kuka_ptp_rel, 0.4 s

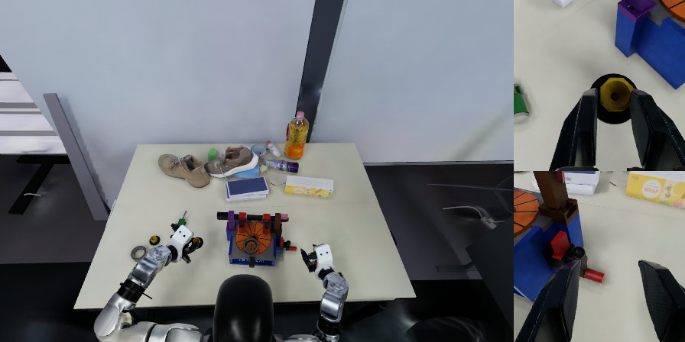R joints -20 -24 -28 -39 3 73 52, 323 -195 125, 84 40 -36, 43 -90 -2, 42. L joints -20 81 0 -18 -69 45 -19, 316 196 130, 68 -44 -59, -57 -82 -4, 22. Camera -84 -17 987, 66 2 -75, 7 -100 3

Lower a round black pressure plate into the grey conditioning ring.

R: GRIP(43.0)
L: PTP_REL {A1 -11.64, A2 -4.82, A3 -7.79, A4 -5.45, A5 0.35, A6 1.87, A7 2.19}
L: GRIP(0.0)
